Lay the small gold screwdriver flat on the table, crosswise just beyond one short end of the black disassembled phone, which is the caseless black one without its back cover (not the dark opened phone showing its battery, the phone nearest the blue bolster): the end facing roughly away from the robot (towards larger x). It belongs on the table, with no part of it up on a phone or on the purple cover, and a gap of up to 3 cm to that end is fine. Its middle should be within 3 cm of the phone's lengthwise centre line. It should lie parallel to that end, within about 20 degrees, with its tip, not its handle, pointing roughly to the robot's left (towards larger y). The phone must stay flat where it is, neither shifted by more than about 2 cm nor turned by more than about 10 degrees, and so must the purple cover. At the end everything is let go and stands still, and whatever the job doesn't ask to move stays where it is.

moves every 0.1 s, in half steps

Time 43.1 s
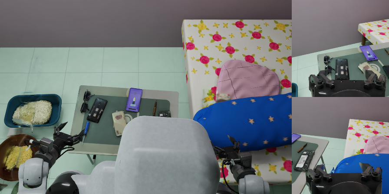C564 R586769329485559579598498520088e581714181 L424767344528556578594500466088e415723195

L522506509495498502460
L545510518487498503460
L570506529487500503460e443522550
L575506534489500503473e364464572
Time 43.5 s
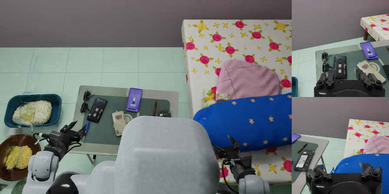C564 R586769329485559579598498520088e581714181 L429769347524563574595500469047e410727201

L582512529487504503484
L556514509489506503493
L553512511490504502500e410470593
L559516521487500503500e403478632
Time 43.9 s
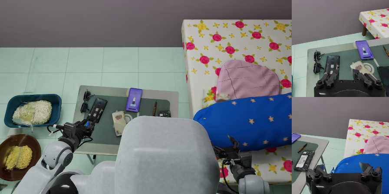C564 R586769329485559579598498520088e581714181 L442772352523569569596498471032e383718221

L575516525487502504500
L552508518494502504500
L551508519494504504500e470510606
L558516523487500503500e477516637
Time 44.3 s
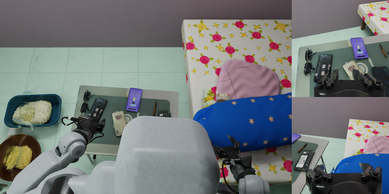C564 R586769329485559579598498520088e581714181 L452775355521574564596498471032e374720242

L567516532488500505500
L544508523495502502500
L550510521493502501500e513524590
L553520523487498503500e526534612
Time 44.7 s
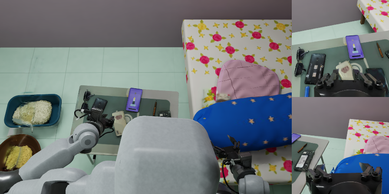C564 R586769329485559579598498520088e581714181 L463778360519580557596498472032e375727266

L569520533489500503500
L544510525494500504500
L545514521492500503500e533520575
L553522525489498503500e547526587
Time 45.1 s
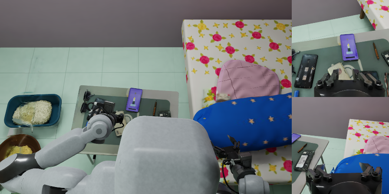C564 R586769329485559579598498520088e581714181 L473782364516584552596498473032e383734284

L565526531487498503500
L541516521492500503500
L539516520492500503500e535502563
L549526523488498505500e547498580
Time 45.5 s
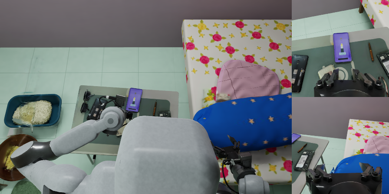C564 R586769329485559579598498520088e581714181 L483786369514588545597498474032e393738297

L562528532487498504500
L539518520492498503500
L535522520492498503500e533486555
L547532522488498505500e543480569
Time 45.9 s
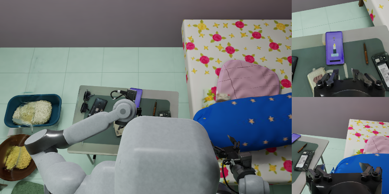C564 R586769329485559579598498520088e581714181 L493790373512592538597497476032e403739309

L559534530488498505500
L535522520492498503500
L531528518489498503500e534478547
L543536522488498505500e546472559
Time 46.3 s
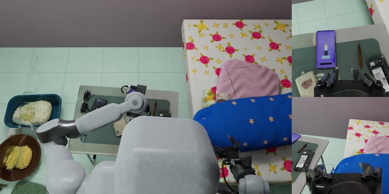C564 R586769329485559579598498520088e581714181 L500795376510594532597497477032e411737318

L555540528488498505500
L532528516491498504500
L524528515491498504500e530474538
L526532515489498503500e532464543
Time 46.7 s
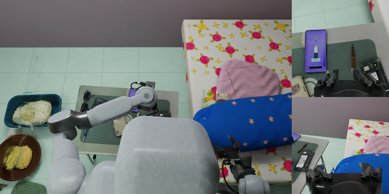C564 R586769329485559579598498520088e581714181 L510802380508597524598498478032e421733327

L526530520491498504500
L519526516494498504500
L516520508495498502500e521470529
L512518504495498502500e515460532
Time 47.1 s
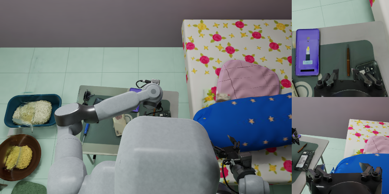C564 R586769329485559579598498520088e581714181 L514807381507598519598497480032e427729333

L505514512495500504500
L505514507
L506512505496500503500e513470522
L505512503e511460526
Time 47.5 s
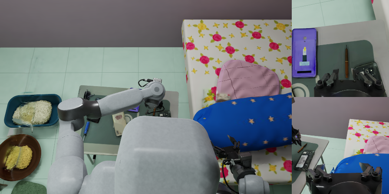C564 R586769329485559579598498520088e581714181 L516809382505599516598498480032e430725337

L502508510498500504500
L504510506
L505508503497498501500e511468519
L502504501e504468518
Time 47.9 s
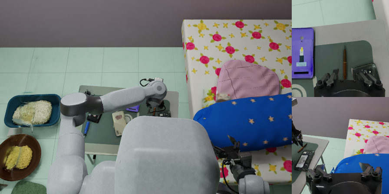C564 R586769329485559579598498520088e581714181 L518811383505599514598498480032e433720340

L494498508
hold
hold
hold
L502506501
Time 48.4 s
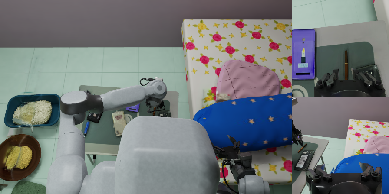C564 R586769329485559579598498520088e581714181 L517811384504599515598499480032e433717341

L505508503
L507510504e512478513
L505510503e510470516
L498508508
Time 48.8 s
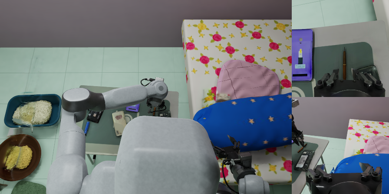C564 R586769329485559579598498520088e581714181 L518813384504599514598499481032e435714343

L500510504500502500500
L504510502
L502512501e508488506
L501514498e508488506
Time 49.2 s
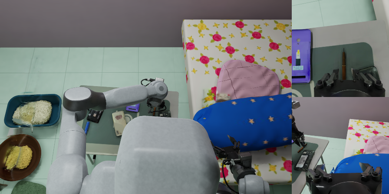C564 R586769329485559579598498520088e581714181 L519815384505599514598498480032e436713343

L497510501
L499508502
L502508501
L500508500
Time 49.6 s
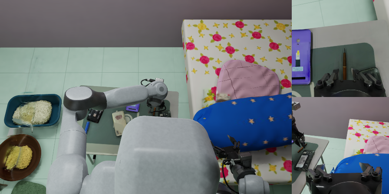C564 R586769329485559579598498520088e581714181 L519816385504599514598499480032e436713344

L499508497
L499508497e504492505
L501510498e506490505
L499506502
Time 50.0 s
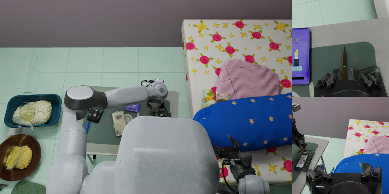C564 R586769329485559579598498520088e581714181 L518818385504599514598499480032e437712344

L499506502
L500506500
L500508500
L500500500
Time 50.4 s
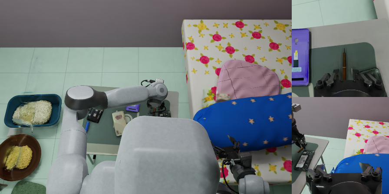C564 R586769329485559579598498520088e581714181 L519818385504599514598498480031e437712344

L500500500
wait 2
L498500499500500500468
L498498499500500500468
L498498499500500500479
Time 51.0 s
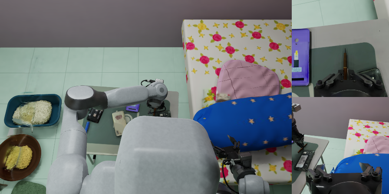C564 R586769329485559579598498520088e581714181 L519818385504599514598499480010e437712344

L500498500500500500490
L500498500500500500490
L500498500500500500490
L497482501500498500490
L495464502500496500490
L477446511501482498490
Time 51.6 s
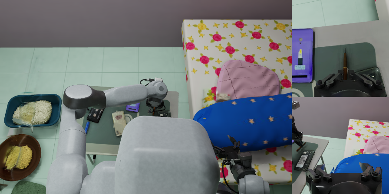C564 R586769329485559579598498520088e581714181 L517814385503599514599499483010e435710345

L461438514501468498490
L446448517501464498490
L447458516501468498490
L461476509500480500490
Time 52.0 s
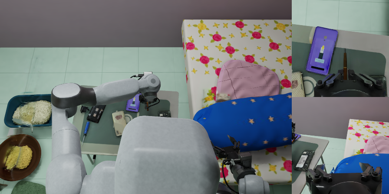C564 R586769329485559579598498520088e581714181 L506805388500599515600499506010e426707344

L461480511500478500490e470506489
L446478513500470500490e461508484
L454486510501478498490
L457490509501478498490
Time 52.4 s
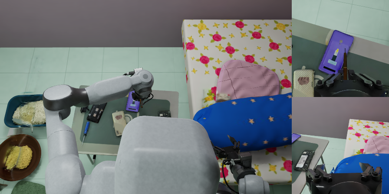C564 R586769329485559579598498520088e581714181 L497801390498599515598499521010e421707342

L445490510500472500490
L453492512500478500490
L453494512500478500490
L444496514498470499490
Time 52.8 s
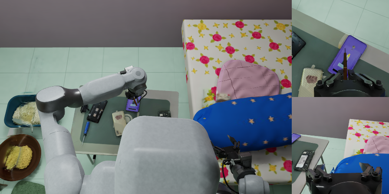C564 R586769329485559579598498520088e581714181 L487800392495599514592499540010e415707340

L451498513500478500490
L451500513500478500490
L442500513500470500490
L451500513500476500490e476514481
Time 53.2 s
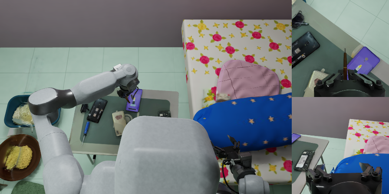C564 R586769329485559579598498520088e581714181 L477799395493599513584499554010e410706337

L451504513500478500490e479518480
L442510513499470497490
L446508513500476500490
L448510514500476500490
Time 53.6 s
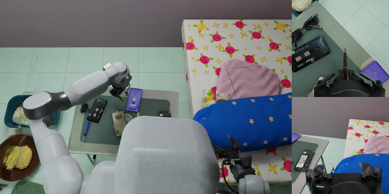C564 R586769329485559579598498520088e581714181 L466800397491599512573499569010e405709334

L444514516500470500490
L448512514500476500490
L453518512500478500490e490520484
L452522514501474498490e493526483
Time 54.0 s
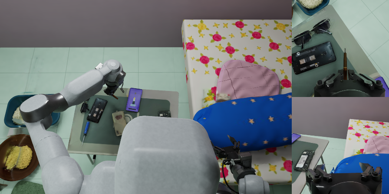C564 R586769329485559579598498520088e581714181 L456803400489599510560499580010e403711331

L452524509500476500490
L462524508500478500490
L475524510500480500490
L477524506500482500490
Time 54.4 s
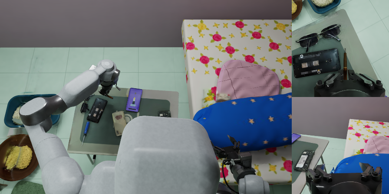C564 R586769329485559579598498520088e581714181 L449808401487599508547499588010e402713329

L484520505500486500490
L487516504500488500490
L494514504500490500490e507520495
L496514503500490500490e508522493
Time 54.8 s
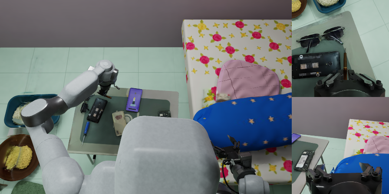C564 R586769329485559579598498520088e581714181 L446810402486599507541499591010e403715329

L500514500499490497490
L496514500500490500490
L497514501500490500490
L499512502500492500490
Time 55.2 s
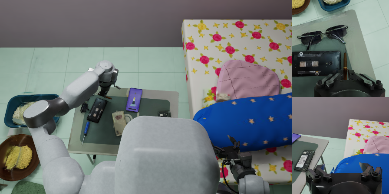C564 R586769329485559579598498520088e581714181 L446813402486599506534499594010e404718329

L499508502
hold
hold
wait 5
L503502504
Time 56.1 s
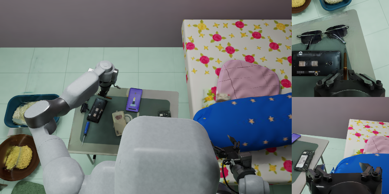C564 R586769329485559579598498520088e581714181 L446814402486599506532499595010e405718329

L505506507
L505506507
L504508506
L504510506
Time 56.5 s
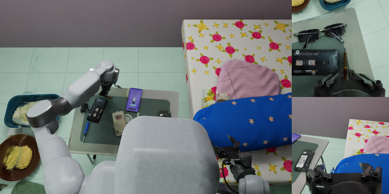C564 R586769329485559579598498520088e581714181 L447815404486599506532499595010e406719329

L503510504
L500512500
L496510498e504514493
L496510498e504514493
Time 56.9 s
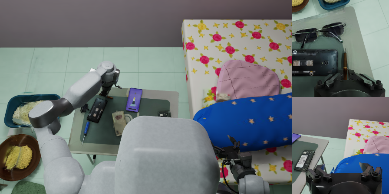C564 R586769329485559579598498520088e581714181 L447817404486599506532499595010e408721329

L501508498
L500506500
L500506500
L498506499
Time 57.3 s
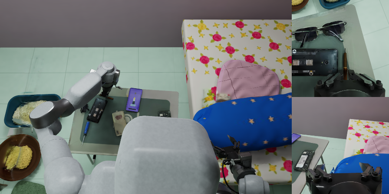C564 R586769329485559579598498520088e581714181 L448818404486599506532499595010e408722329

L497506501
L500500500
L500500500
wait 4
L498500499500500500514
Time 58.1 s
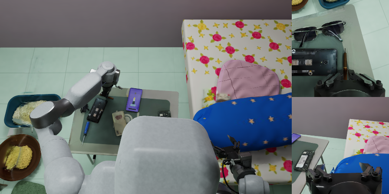C564 R586769329485559579598498520088e581714181 L448818404486599506532499595011e408722329

L498500499500500500511
L498500499500500500509
hold
hold
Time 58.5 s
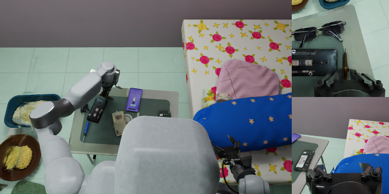C564 R586769329485559579598498520088e581714181 L448818404486599506532499595020e408721329

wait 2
L503484499
L504468497
L508438502507500499500
L512416504512500499500
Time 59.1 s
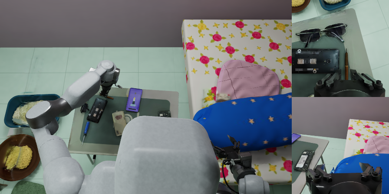C564 R586769329485559579598498520088e581714181 L448811403486599508532497595020e405719328

L512408504516500499500
L514412503517500497500
L511436497512502499500
L508456497509502500500
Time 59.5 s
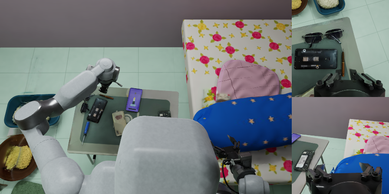C564 R586769329485559579598498520088e581714181 L449796402486598516532489594020e398714326

L505478498
L502492501
L501496503
L500496504
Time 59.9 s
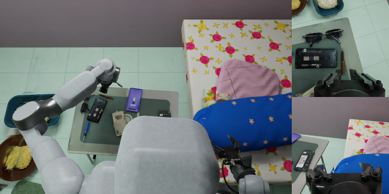C564 R586769329485559579598498520088e581714181 L450795402486597518532488594020e398714326

L500496504
L500496504
hold
hold
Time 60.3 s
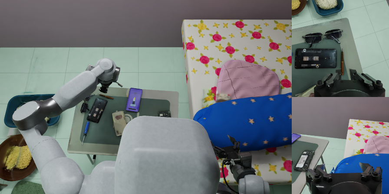C564 R586769329485559579598498520088e581714181 L450795402486597518532487594020e398714326

hold
hold
hold
hold
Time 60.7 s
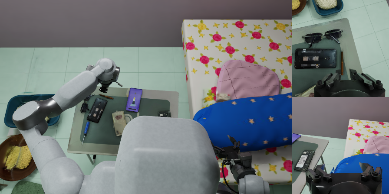C564 R586769329485559579598498520088e581714181 L450795403486597518532487594020e398714326

hold
hold
hold
hold
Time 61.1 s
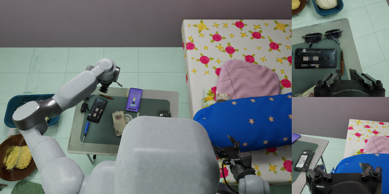C564 R586769329485559579598498520088e581714181 L450795403486597518532487594020e398714326

done
